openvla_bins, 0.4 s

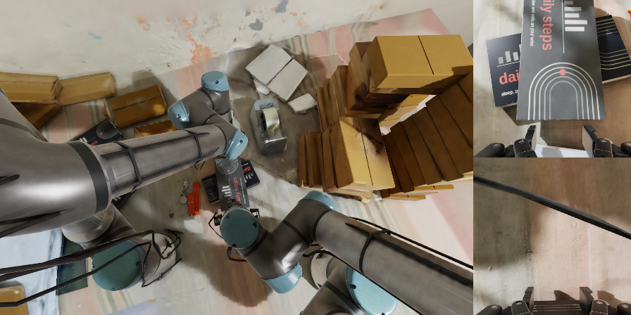R -1 198 696, -2 19 98, -98 17 -5, 56. L -40 -17 798, 7 65 76, -98 17 -5, 56. Camera 761, -3 -37 -93

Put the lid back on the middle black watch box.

128 127 130 128 128 128 164 128 131 128 128 128 128 165
